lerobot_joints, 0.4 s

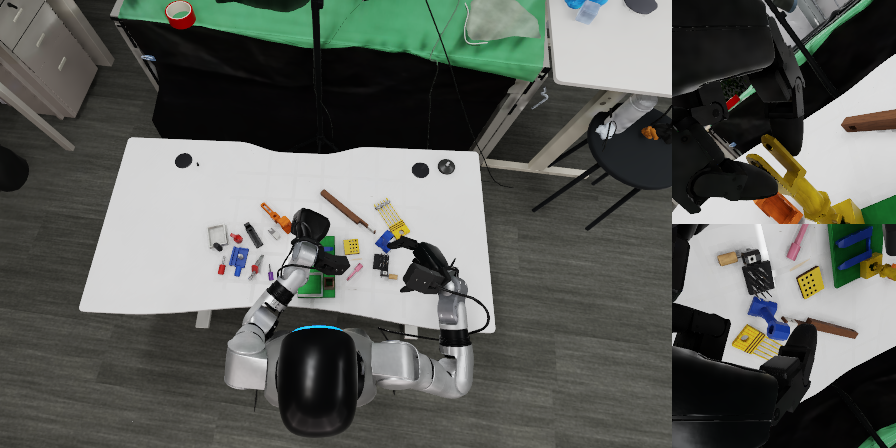R joints 15 -49 -19 -23 7 10 35, 223 -183 180, -10 71 -70, 97 23 9, 93, tips -4 29 133, -7 141 128, -42 45 65. L joints -27 5 -34 8 101 16 -31, 350 42 109, 30 41 -86, -84 54 -3, 19, tips 15 -72 125, 13 -98 130, -36 -43 60. Camera -3 -33 1091, 36 0 -93, -2 -100 0
{"right_j1.pos": 14.8, "right_j2.pos": -48.8, "right_j3.pos": -18.6, "right_j4.pos": -22.9, "right_j5.pos": 7.4, "right_j6.pos": 10.1, "right_j7.pos": 35.3, "right_grip.pos": 93, "right_thumb_x.pos": -3.8, "right_thumb_y.pos": 29.4, "right_thumb_z.pos": 133.5, "right_index_x.pos": -7.0, "right_index_y.pos": 141.0, "right_index_z.pos": 128.1, "right_middle_x.pos": -42.4, "right_middle_y.pos": 45.3, "right_middle_z.pos": 64.6, "left_j1.pos": -27.4, "left_j2.pos": 5.3, "left_j3.pos": -34.2, "left_j4.pos": 8.2, "left_j5.pos": 101.2, "left_j6.pos": 15.6, "left_j7.pos": -31.4, "left_grip.pos": 20, "left_thumb_x.pos": 15.0, "left_thumb_y.pos": -71.6, "left_thumb_z.pos": 125.0, "left_index_x.pos": 13.4, "left_index_y.pos": -97.6, "left_index_z.pos": 130.3, "left_middle_x.pos": -36.3, "left_middle_y.pos": -42.7, "left_middle_z.pos": 60.5}

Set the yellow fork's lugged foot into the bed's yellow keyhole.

{"right_j1.pos": 14.8, "right_j2.pos": -48.8, "right_j3.pos": -18.6, "right_j4.pos": -22.9, "right_j5.pos": 7.4, "right_j6.pos": 10.1, "right_j7.pos": 35.3, "right_grip.pos": 97, "right_thumb_x.pos": -3.7, "right_thumb_y.pos": 29.7, "right_thumb_z.pos": 133.5, "right_index_x.pos": -6.9, "right_index_y.pos": 140.4, "right_index_z.pos": 128.2, "right_middle_x.pos": -42.4, "right_middle_y.pos": 45.3, "right_middle_z.pos": 64.5, "left_j1.pos": -26.7, "left_j2.pos": 5.0, "left_j3.pos": -34.2, "left_j4.pos": 9.6, "left_j5.pos": 100.9, "left_j6.pos": 15.9, "left_j7.pos": -29.4, "left_grip.pos": 0, "left_thumb_x.pos": 15.0, "left_thumb_y.pos": -71.6, "left_thumb_z.pos": 125.0, "left_index_x.pos": 13.4, "left_index_y.pos": -97.6, "left_index_z.pos": 130.4, "left_middle_x.pos": -36.3, "left_middle_y.pos": -42.7, "left_middle_z.pos": 60.5}
